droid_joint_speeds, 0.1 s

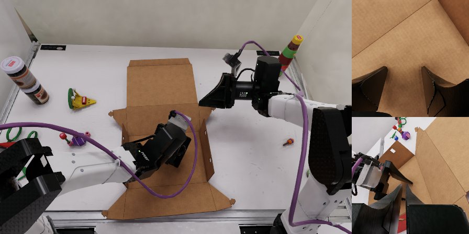R joints 4 110 64 20 -79 16, 381 -107 152, 9 99 -9, 73 -13 -67, 6. L joints -55 103 52 6 -17 -17, 278 -13 21, 63 -36 -69, -50 -86 0, 57. Camera -1 5 702, 51 -4 -86, -2 -100 4

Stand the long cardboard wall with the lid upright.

[-0.06, 0.53, 0.66, -0.61, 0.00, 0.25, 0.81, 0.00, 0.01, 0.00, 0.02, 0.00, 0.00, 0.36]
